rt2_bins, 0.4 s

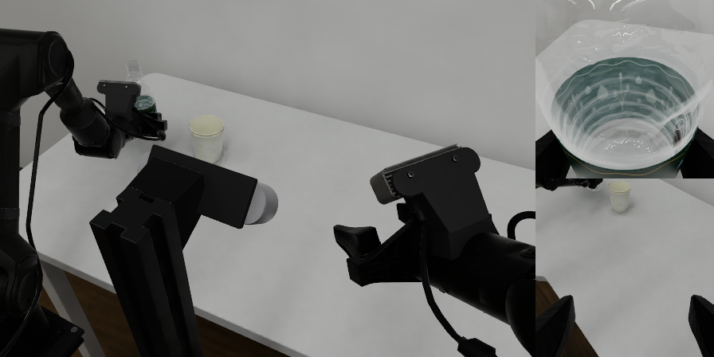R 182 -103 273, 55 65 -53, 76 -65 -1, 72. L 491 463 53, 88 28 -38, 31 -95 0, 58. Camera -154 -137 632, 67 31 -67, 42 -91 0

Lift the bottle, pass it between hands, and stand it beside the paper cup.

0 128 128 128 128 128 128 63 128 128 126 128 127 129 26
